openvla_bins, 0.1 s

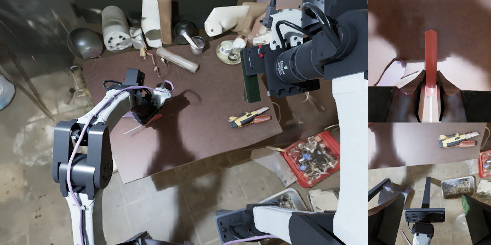R 181 -70 455, -11 -8 99, 98 -20 9, 87. L -141 -9 821, 32 21 93, 59 72 -36, 16. Camera 800, 0 -38 -93

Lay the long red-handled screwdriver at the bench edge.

128 128 128 128 128 128 255 135 133 127 130 135 140 0
